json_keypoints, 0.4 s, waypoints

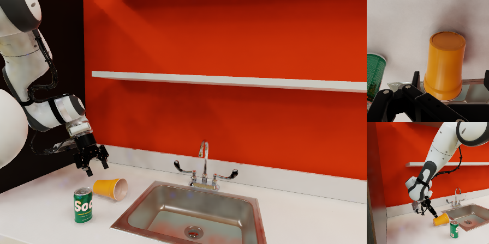R 557 176 94, -4 -50 -87, 100 -8 -1, 86. Camera -91 -347 437, 95 26 -15, 27 -96 5
{"arm": {"points": [562.2, 235.4, 198.1, 504.2, 179.7, 94.5, 609.7, 171.4, 93.9]}}

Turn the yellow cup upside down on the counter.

{"arm": {"points": [557.3, 200.6, 131.7, 499.8, 144.0, 28.3, 605.9, 137.1, 27.6]}}
